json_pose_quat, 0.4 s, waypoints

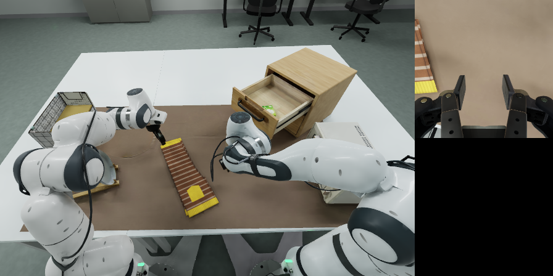R 380 -104 120, 1 0 -100, 36 -93 0, 48. L 596 271 75, -1 -15 -99, -83 -55 9, 50. Camera -123 12 956, 64 0 -77, -2 -100 -2
{"right": {"position": [0.380, -0.104, 0.120], "rotation": [0.001, 0.983, 0.184, 0.003], "gripper": 0.048}, "left": {"position": [0.596, 0.271, 0.075], "rotation": [0.067, 0.880, -0.469, 0.032], "gripper": 0.050}}

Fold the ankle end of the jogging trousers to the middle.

{"right": {"position": [0.381, -0.104, 0.120], "rotation": [0.000, 0.984, 0.179, 0.003]}, "left": {"position": [0.612, 0.276, 0.082], "rotation": [0.052, 0.876, -0.478, 0.036], "gripper": 0.051}}
